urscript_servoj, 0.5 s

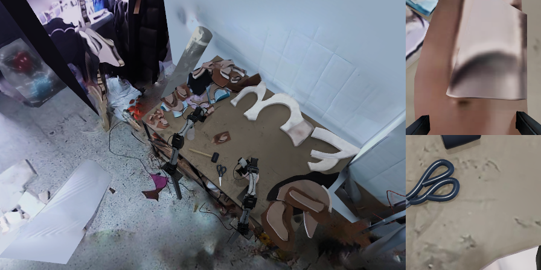R joints 29 117 113 -62 -34 -51, 369 -85 197, 2 65 -76, 100 -4 -1, 98. L joints 11 120 114 -42 6 8, 556 485 205, 68 2 -73, 1 -100 -1, 59. Camera -509 -392 2525, 35 29 -89, 64 -77 0
servoj([0.5095, 2.0443, 1.9808, -1.0850, -0.5966, -0.8880]) # right
rq_move(1) # right
servoj([0.1858, 2.0864, 1.9928, -0.7352, 0.1112, 0.1406]) # left
rq_move(103) # left

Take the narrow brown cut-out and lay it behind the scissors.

rq_move(0) # right
servoj([0.0654, 1.9904, 1.8911, -0.7558, 0.2303, 0.2819]) # left
rq_move(114) # left
